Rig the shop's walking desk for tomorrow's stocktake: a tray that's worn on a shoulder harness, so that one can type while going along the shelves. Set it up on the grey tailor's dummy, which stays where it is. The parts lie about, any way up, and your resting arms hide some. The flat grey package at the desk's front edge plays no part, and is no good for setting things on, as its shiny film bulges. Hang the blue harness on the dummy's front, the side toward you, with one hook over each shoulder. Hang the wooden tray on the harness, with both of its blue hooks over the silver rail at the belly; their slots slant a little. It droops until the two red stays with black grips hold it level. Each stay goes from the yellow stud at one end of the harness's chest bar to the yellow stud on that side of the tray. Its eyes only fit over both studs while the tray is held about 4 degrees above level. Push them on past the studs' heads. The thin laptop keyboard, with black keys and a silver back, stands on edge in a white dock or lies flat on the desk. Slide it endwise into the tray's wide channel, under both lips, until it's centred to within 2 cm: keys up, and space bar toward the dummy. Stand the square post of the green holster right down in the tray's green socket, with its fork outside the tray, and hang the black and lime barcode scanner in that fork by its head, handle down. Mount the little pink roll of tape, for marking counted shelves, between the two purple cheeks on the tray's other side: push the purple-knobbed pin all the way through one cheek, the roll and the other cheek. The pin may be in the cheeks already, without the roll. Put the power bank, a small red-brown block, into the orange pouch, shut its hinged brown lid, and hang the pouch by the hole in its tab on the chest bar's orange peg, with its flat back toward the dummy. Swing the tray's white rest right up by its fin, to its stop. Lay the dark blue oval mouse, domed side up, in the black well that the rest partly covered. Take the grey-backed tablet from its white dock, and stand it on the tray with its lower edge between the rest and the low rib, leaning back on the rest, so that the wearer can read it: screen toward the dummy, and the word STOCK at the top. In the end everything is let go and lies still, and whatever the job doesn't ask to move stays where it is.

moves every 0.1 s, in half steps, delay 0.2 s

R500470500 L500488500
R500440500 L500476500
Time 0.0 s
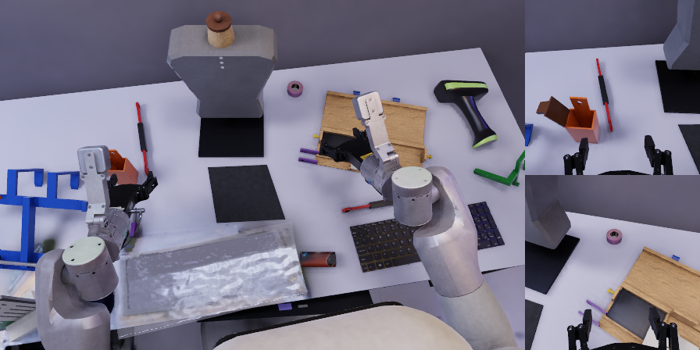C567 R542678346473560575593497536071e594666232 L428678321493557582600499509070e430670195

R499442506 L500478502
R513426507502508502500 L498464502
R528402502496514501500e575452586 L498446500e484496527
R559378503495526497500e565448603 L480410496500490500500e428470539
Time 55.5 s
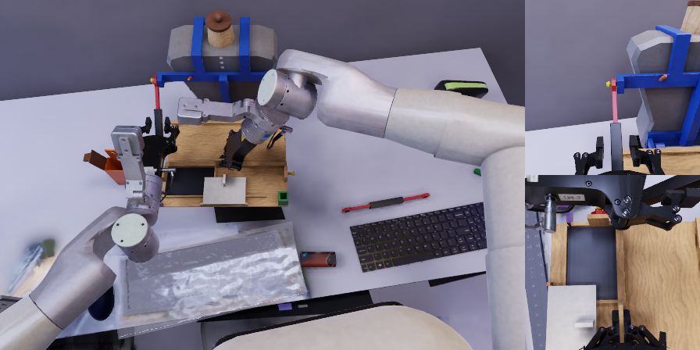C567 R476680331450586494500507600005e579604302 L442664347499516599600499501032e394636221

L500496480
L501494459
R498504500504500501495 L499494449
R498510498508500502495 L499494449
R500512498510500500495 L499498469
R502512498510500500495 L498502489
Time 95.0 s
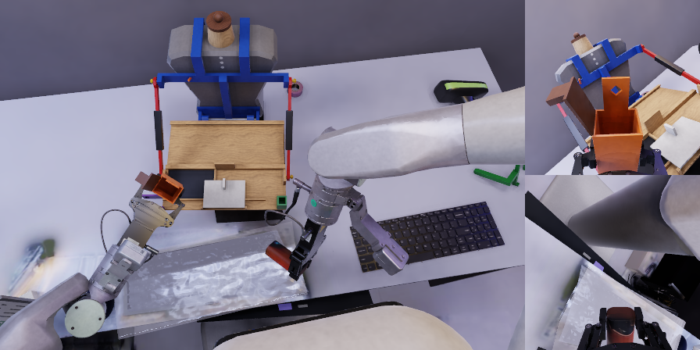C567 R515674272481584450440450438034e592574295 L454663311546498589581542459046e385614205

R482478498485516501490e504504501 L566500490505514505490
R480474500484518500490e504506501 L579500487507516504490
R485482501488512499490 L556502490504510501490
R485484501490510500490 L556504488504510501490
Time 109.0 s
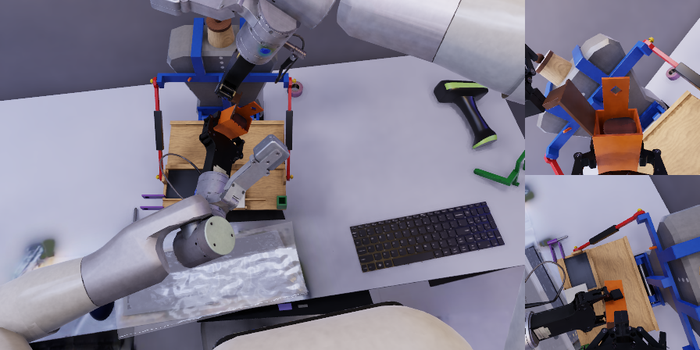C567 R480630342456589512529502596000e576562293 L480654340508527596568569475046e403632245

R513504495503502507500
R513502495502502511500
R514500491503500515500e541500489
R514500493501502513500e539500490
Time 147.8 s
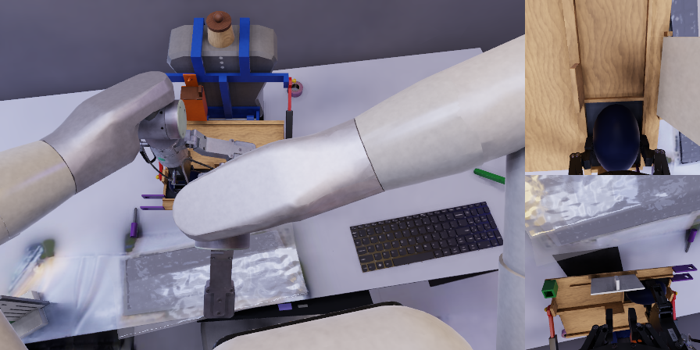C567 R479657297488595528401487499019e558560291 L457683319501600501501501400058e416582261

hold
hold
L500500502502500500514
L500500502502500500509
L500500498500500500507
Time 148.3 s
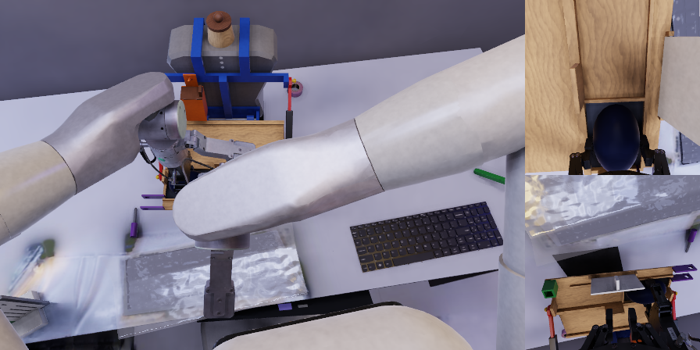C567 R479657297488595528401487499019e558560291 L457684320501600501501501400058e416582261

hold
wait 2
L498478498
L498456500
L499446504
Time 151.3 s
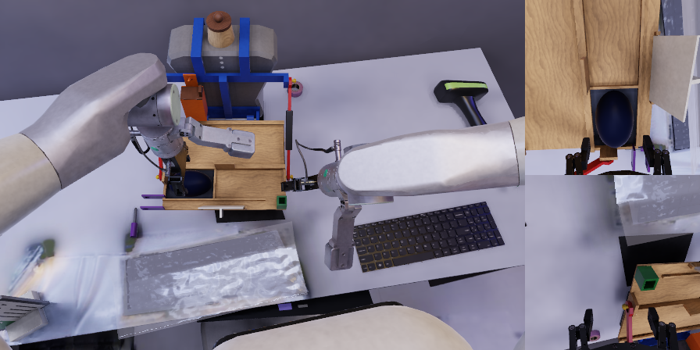C567 R521675315478593528403481488068e604573288 L457673320500600502501502400066e416577258

R567532513502500498500e565548467
R548520513e553552473
R548526504500502498500
R557532509505500497500
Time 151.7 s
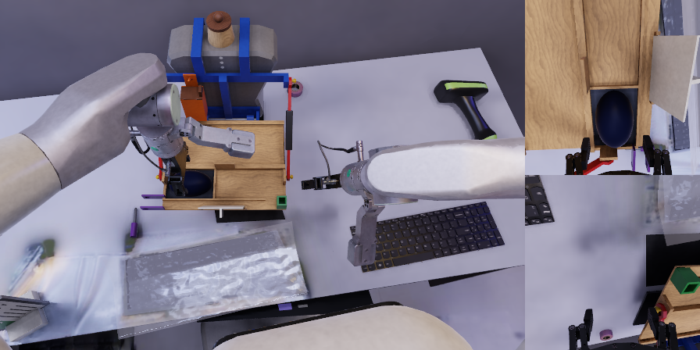C567 R531679318478593530403482486068e614580283 L457673320500600502501502400066e416577258

R566538506505502497500e550546458
R549528503e540546466
R549530499501504496500
R558534505505500495500
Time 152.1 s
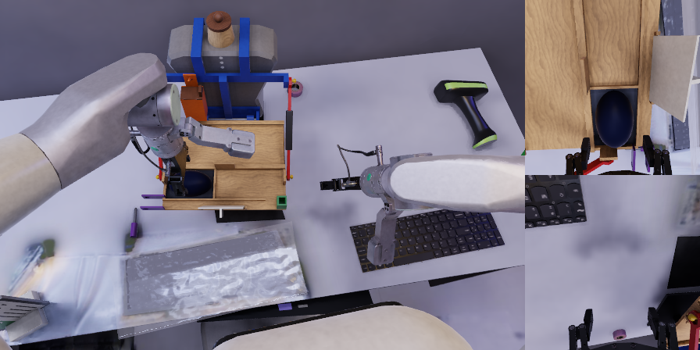C567 R542685320480592533402485484068e622587276 L457673320500600502501502400066e416577258

R567538501505500495500e538536449
R553528499503504497500e530534457
R554530496503504497500
R562532497507500495500
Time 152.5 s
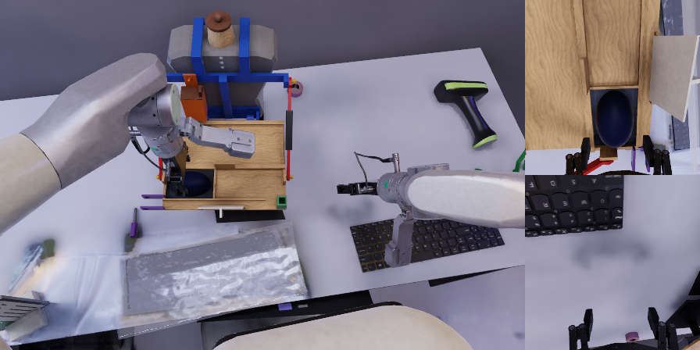C567 R552690321483591537402488483068e629593269 L457673320500600502501502400066e416577258

R573538494506502493500
R555528494503504495500
R553526493503502495500
R563528493507500495500
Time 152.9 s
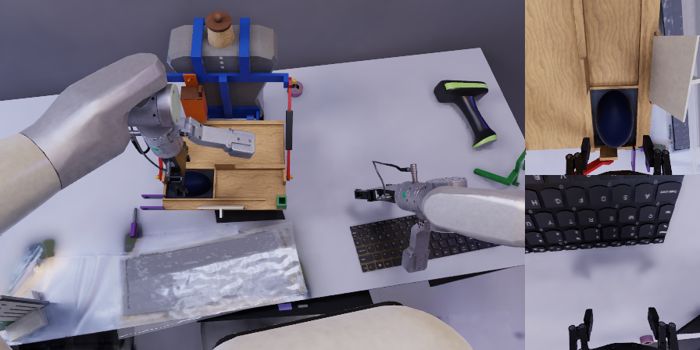C567 R564696320486590541402492482068e633597260 L457673320500600502501502400066e416577258

R572532489505502495500e520512445
R557526490503504495500
R550524488
R541520491502500498500
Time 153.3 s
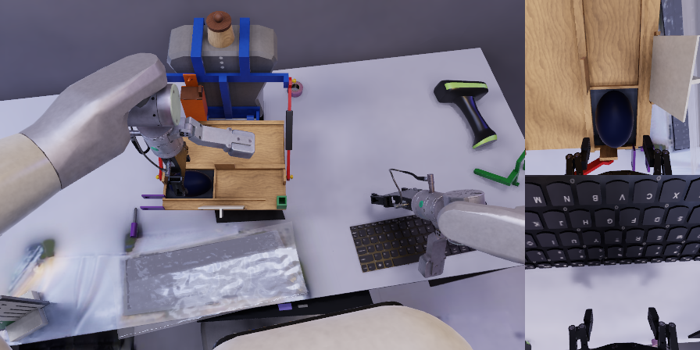C567 R574701320488588545402496481068e637598252 L457673320500600502501502400066e416577258

R543518493503500497500
R537516492
R528512494502502498500
R524510495
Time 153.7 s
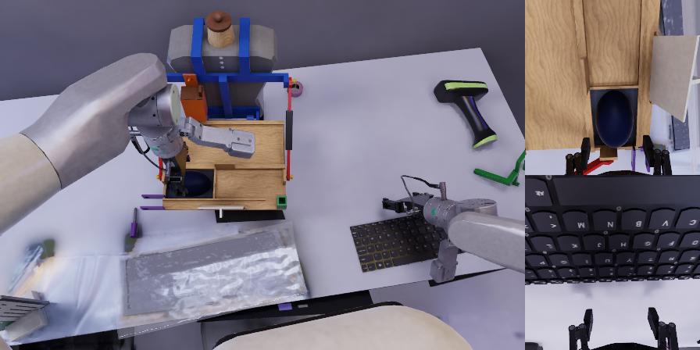C567 R581704318489588547402498480068e638599247 L457673320500600502501502400066e416577258

R522510495
R521510496501502496500
R521508496
R519508496502500498500
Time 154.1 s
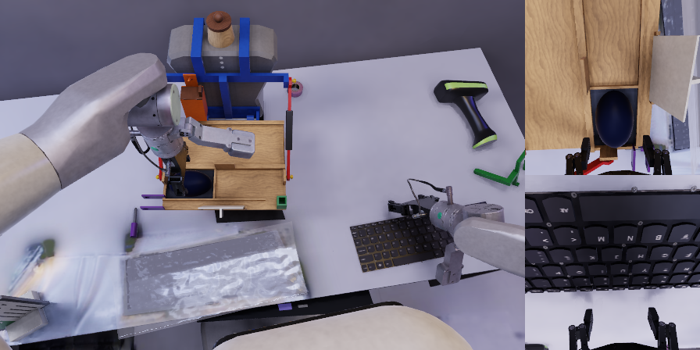C567 R585706317490587548402499481068e639599245 L457673320500600502501502400066e416577258

R517506498
R511506496
R506502499e499494506
R506502499
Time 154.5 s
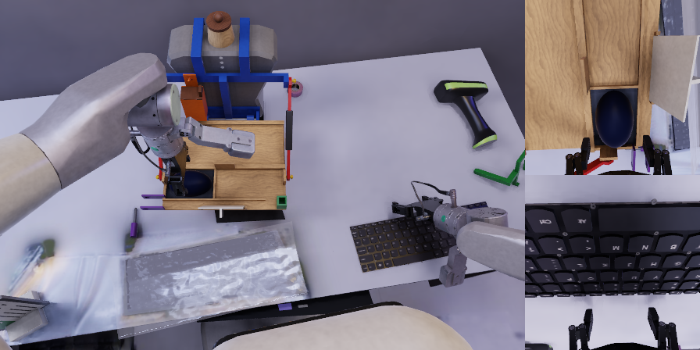C567 R587707317490587549402500481068e639598243 L457673320500600502501502400066e416577258

R506508493
R505506495
R504502501
R504500501
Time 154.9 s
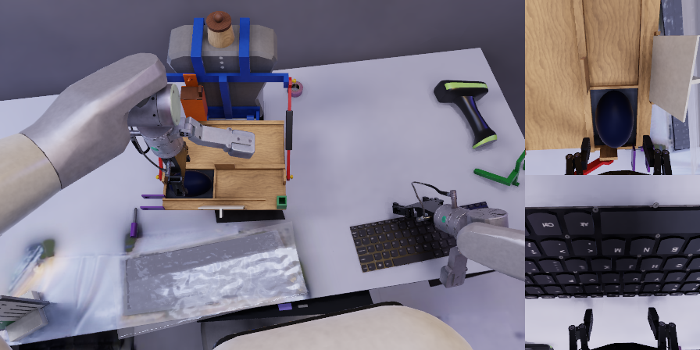C567 R587707317490587549402500481068e639598244 L457673320500600502501502400066e416577258

R503500503
R503500503
R503500503
R504500501
R504500501
R504500501
R504500501
R504500501
R504502501
R504502501
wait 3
R500502500
R500504500
R500506498
R502508498
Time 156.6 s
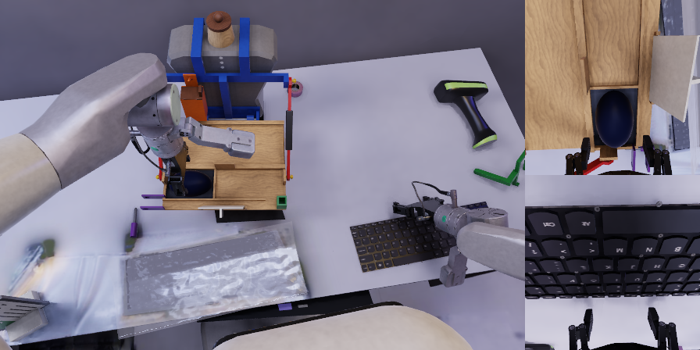C567 R588707317491587549402500481068e639598244 L457673320500600502501502400066e416577258

R500508498
R500506498
R500504498
R502504500
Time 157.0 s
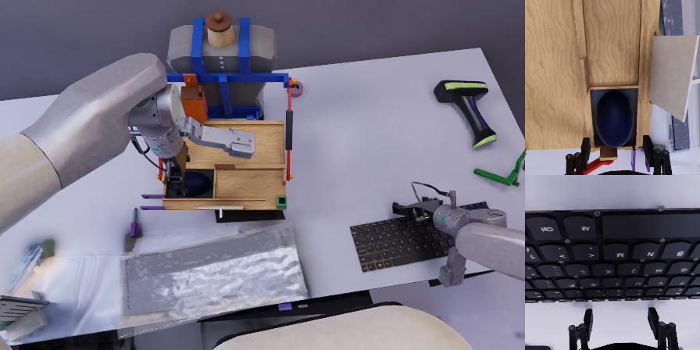C567 R588708317490587549402500481068e638598245 L457673320500600502501502400066e416577258

R502506500
R500506498
R500506498
R500506498
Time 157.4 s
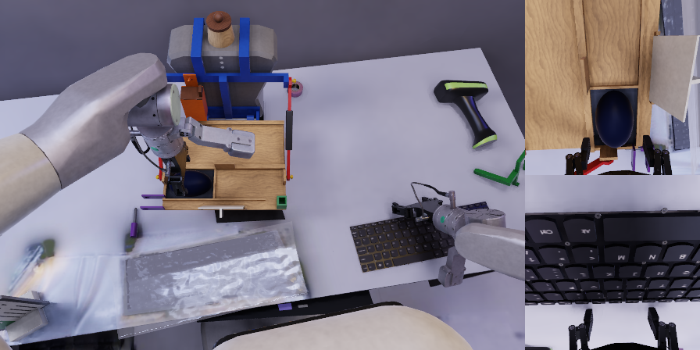C567 R588709317491587549402500481068e638598246 L457673320500600502501502400066e416577258

R500504498
R500504498
R500506498
R500506498
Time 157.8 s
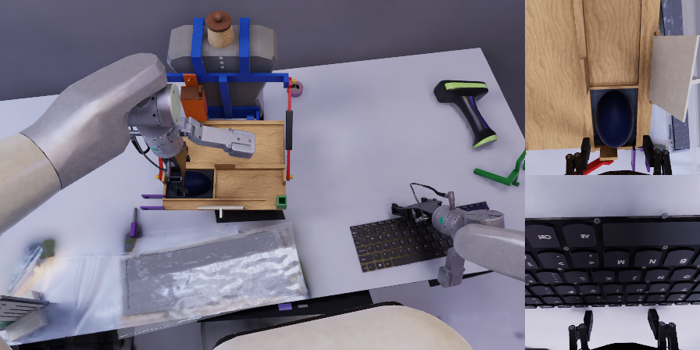C567 R588710317491587549402500481068e638598246 L457673320500600502501502400066e416577258

R500500500
R500500500
hold
hold
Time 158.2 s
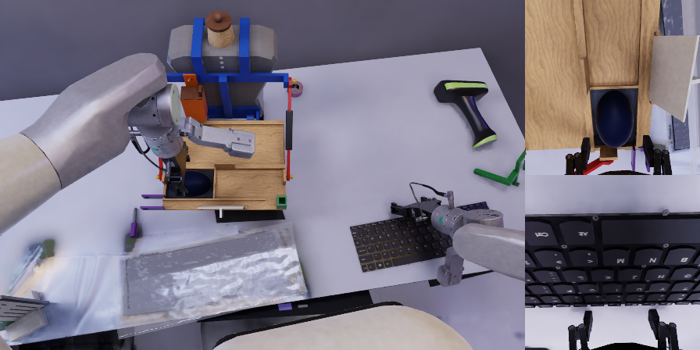C567 R587710317490586549402500481069e638598247 L457673320500600502501502400066e416577258

hold
R503500497
R504500493
R505500487
R504500482
R507500479
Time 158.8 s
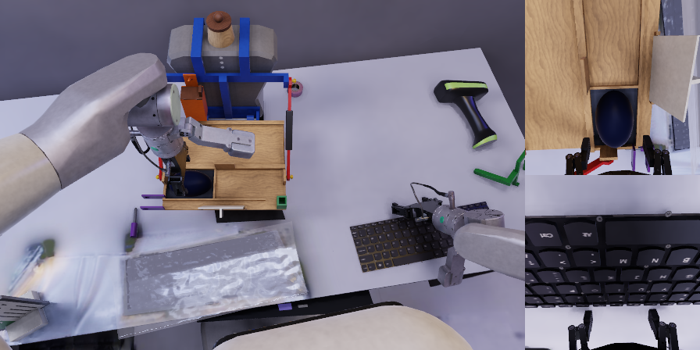C567 R588710317491587549402500481069e638598246 L457673320500600502501502400066e416577258

R508502475
R511504468
R513504460
R517504452
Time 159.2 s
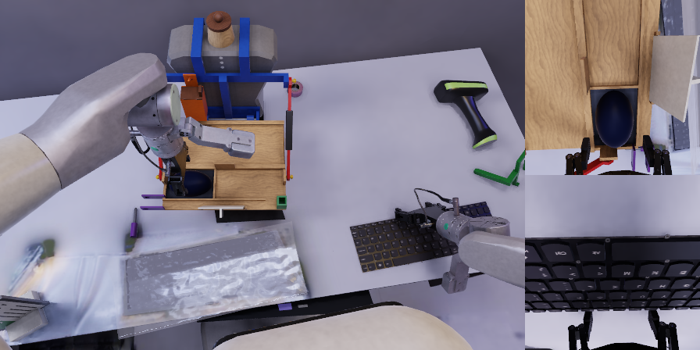C567 R590710313490586550402500481069e639597242 L457673320500600502501502400066e416577258

R519508451
R511508468e500486490
R511506468e500484492
R513506460
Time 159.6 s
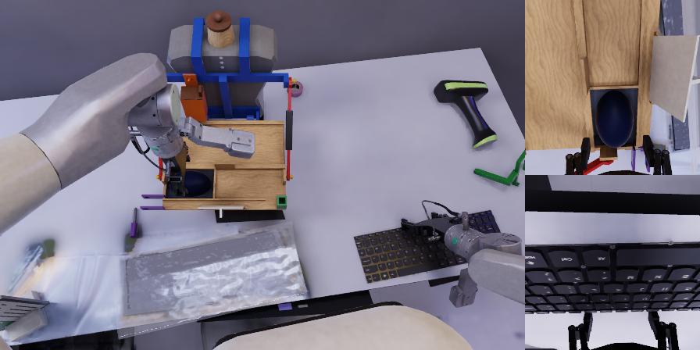C567 R592710307490586550402500481069e640596236 L457673320500600502501502400066e416577258

R513506460
R510506474
R508504475
R508504473
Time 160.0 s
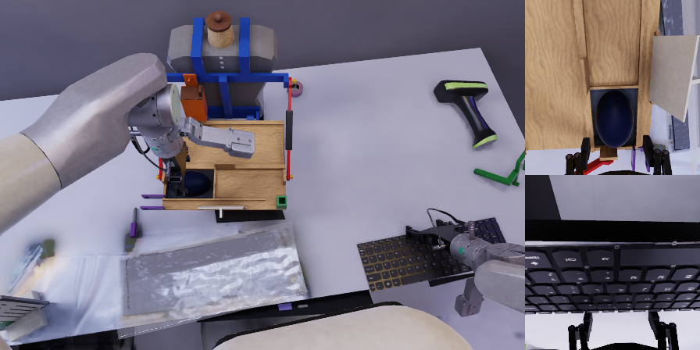C567 R594710302490586550402500481069e640593233 L457673320500600502501502400066e416577258

R508506475
R507504477
R508504475
R508502475
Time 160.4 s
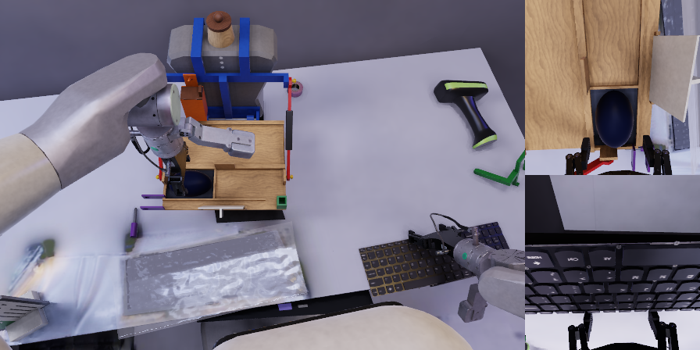C567 R595710300490586550402500481069e640592232 L457673320500600502501502400066e416577258

R504502482
R501504488e499492506
R500504492e500494508
R500504492
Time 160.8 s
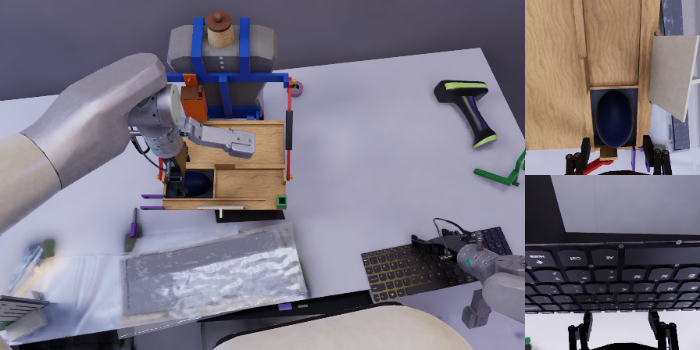C567 R597710297491586550402500481069e639591230 L457673320500600502501502400066e416577258

R500500500500500500500
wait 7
R497482505
R495466511
R492454517
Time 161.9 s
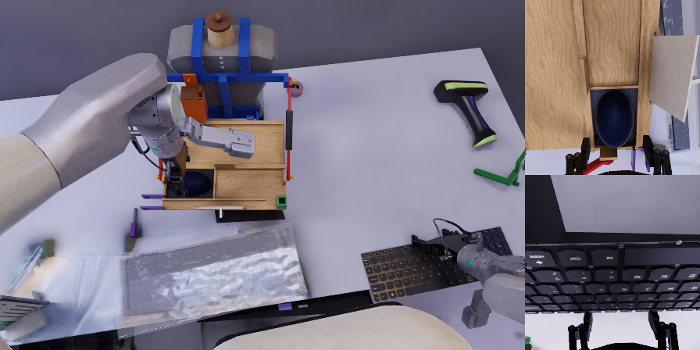C567 R597709297491586549402500481069e639590230 L457673320500600502501502400066e416577258

R492452519
R493468513
R496486507
R498496502
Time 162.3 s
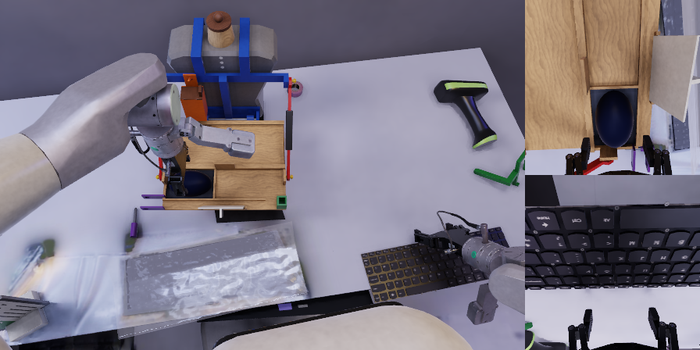C567 R596702299491587549402500481069e639589225 L457673320500600502501502400066e416577258

R498496502
R498496502
R498496502e501494506
R497496503e501494506
R496500499
hold
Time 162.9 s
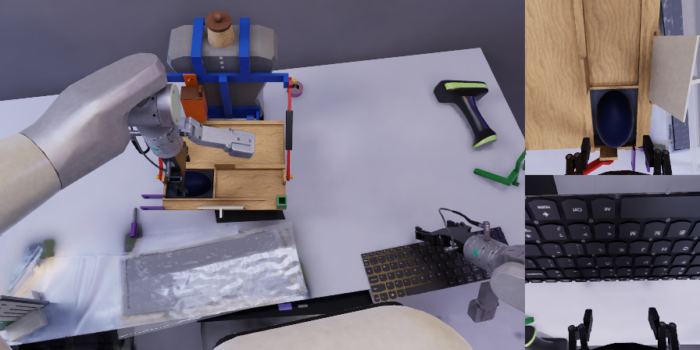C567 R596701300491586550402500482069e639588225 L457673320500600502501502400066e416577258

hold
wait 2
R491500502500498508460
R485500503499498516460
R482498500496498526469
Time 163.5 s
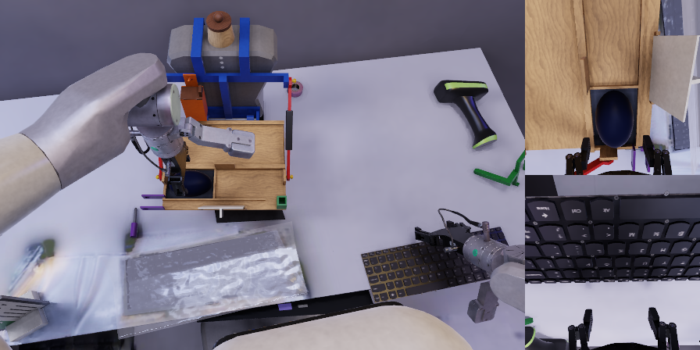C567 R595701300489586550402499481063e639588225 L457673320500600502501502400066e416577258

R470494497497498534488
R461490489496500536500
R450488477496500538500e499486506
R471492483498502520500e500486510
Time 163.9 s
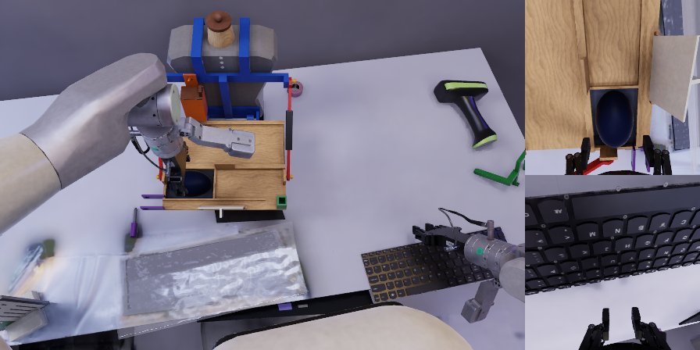C567 R587700299469583547405477479027e639587224 L457673320500600502501502400066e416577258

R471500475496500518500
R443492471495500532500
R460498475495500521500
R464498476497500522500
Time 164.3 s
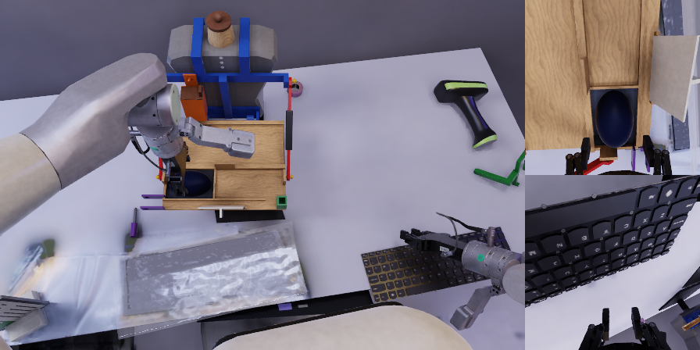C567 R578698295452575545412457479027e638586225 L457673320500600502501502400066e416577258

R447492470497502532500
R463498473495502521500e502502529
R461498471497500522500e501504533
R447494462497500530500
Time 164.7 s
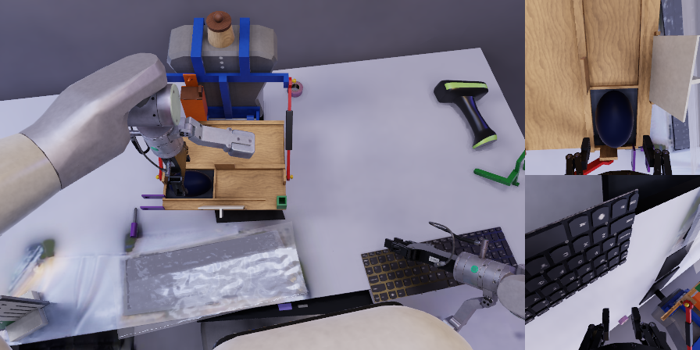C567 R568696290439565545422440481027e639587228 L457673320500600502501502400066e416577258

R460500467495500521500
R460496469495500523500
R450490464497502532500
R464498468497500522500
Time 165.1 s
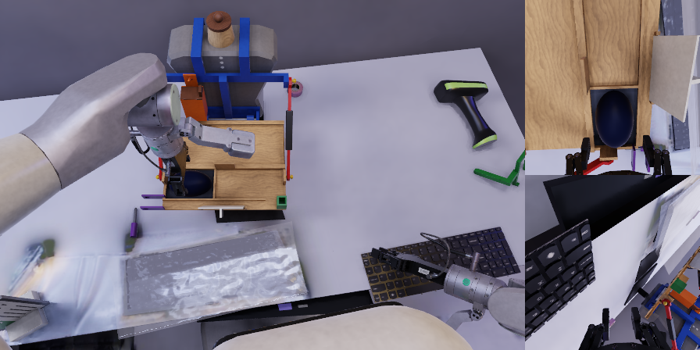C567 R559694284428554544434427482027e639589234 L457673320500600502501502400066e416577258

R465498464497502524500
R456490460497506534500
R466498441496506536500
R482504435496506536500
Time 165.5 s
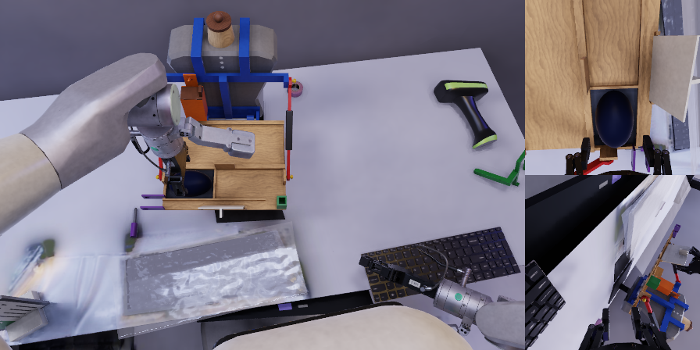C567 R550691279420537547451414484027e638596243 L457673320500600502501502400066e416577258

R510506426493512531500
R527498426494518529500e490564500
R520504445493510515500e501536478
R539516451492514508500
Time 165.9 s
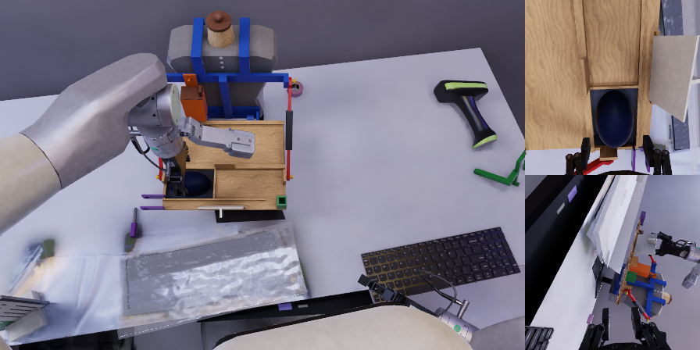C567 R549688269417515555474404487027e635609254 L457673320500600502501502400066e416577258

R557516453492518508500
R558520449492518508500
R546516459491514504500e518498408
R559534456490520506500e513504376
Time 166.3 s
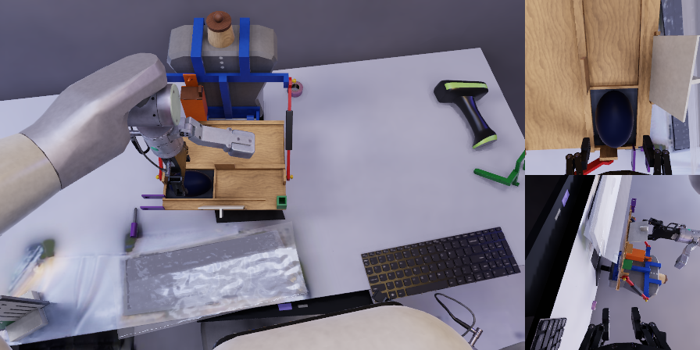C567 R556689262422508562482402491027e635615248 L457673320500600502501502400066e416577258

R572552454489526506500e502510334
R584564453487532505500e490514315
R594574465487540505500e469520307
R593574478489542504500e455524324
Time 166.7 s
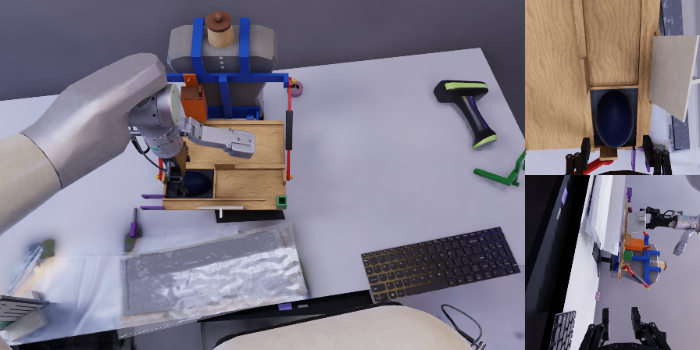C567 R560692259427504568489401494027e636618231 L457673320500600502501502400066e416577258

R570560487491536502500e451526370
R532530495498518502500
R518518504502512502500
R514518509503512505500
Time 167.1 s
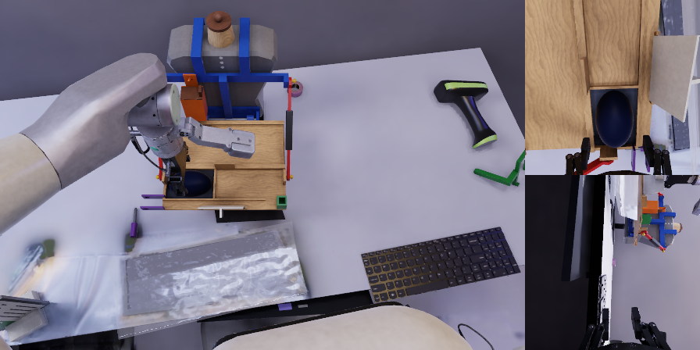C567 R573703256444505582493400502027e629623204 L457673320500600502501502400066e416577258

R514518511503512505500
R512516509503510505500
R511514506501508504500
R511512506502508502500
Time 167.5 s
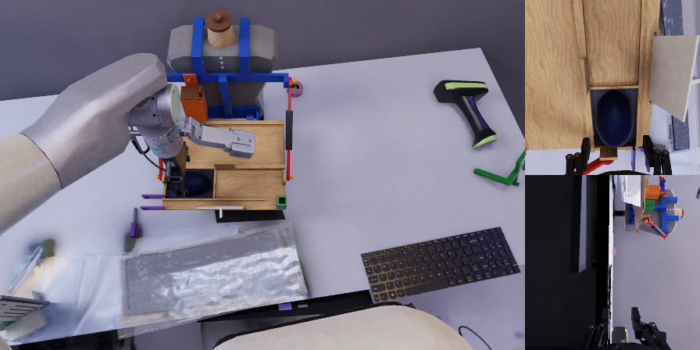C567 R576707258450503586497400501027e624627197 L457673320500600502501502400066e416577258

R508510508502506502500
R510512508502508502500
R507510506503506503500e469516475
R503504503e479510483
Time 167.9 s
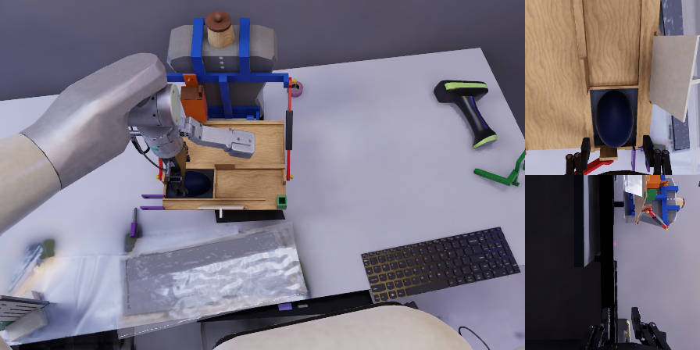C567 R578709259454501589499400501027e619630192 L457673320500600502501502400066e416577258

R503502503
hold
hold
hold
